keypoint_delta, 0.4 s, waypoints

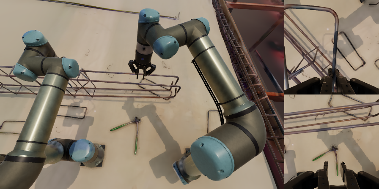R -5 597 457, -10 99 -12, 98 8 -16, 28. L -458 674 499, -11 99 10, -69 -1 -72, 7. Camera 1030, 0 86 50, 100 -1 0

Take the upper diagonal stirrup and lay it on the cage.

R500500500496499501505500499 L351513435502500490479500488
